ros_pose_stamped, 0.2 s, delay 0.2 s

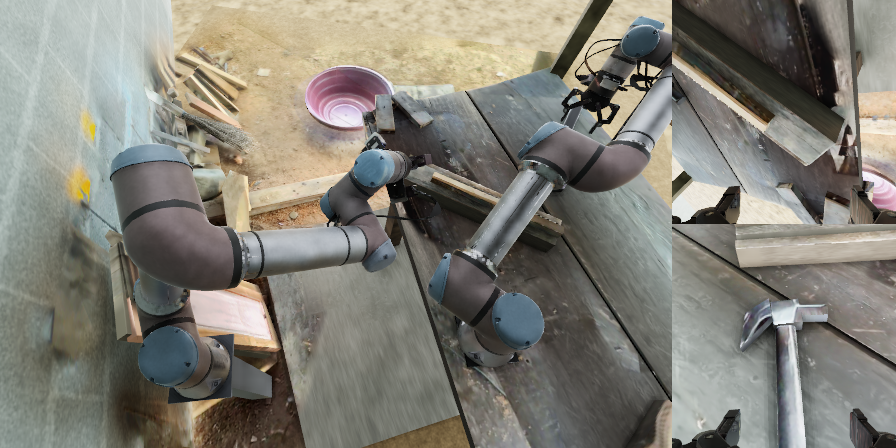R 611 -827 116, -35 31 -88, 66 75 0, 88. L 452 -224 207, 54 -45 -71, 16 88 -44, 87. Camera -152 18 1019, 47 -3 -88, -10 -100 -2
right_pose: {position: {x: 0.6112, y: -0.8269, z: 0.1162}, orientation: {x: -0.344, y: -0.907, z: -0.087, w: 0.226}}
right_gripper: {position: 0.0876}
left_pose: {position: {x: 0.4519, y: -0.2240, z: 0.2068}, orientation: {x: 0.011, y: 0.925, z: -0.241, w: 0.294}}
left_gripper: {position: 0.0873}

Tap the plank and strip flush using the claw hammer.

right_pose: {position: {x: 0.6111, y: -0.8269, z: 0.1179}, orientation: {x: -0.344, y: -0.907, z: -0.086, w: 0.225}}
left_pose: {position: {x: 0.4520, y: -0.2241, z: 0.2071}, orientation: {x: 0.011, y: 0.925, z: -0.241, w: 0.294}}
left_gripper: {position: 0.0876}
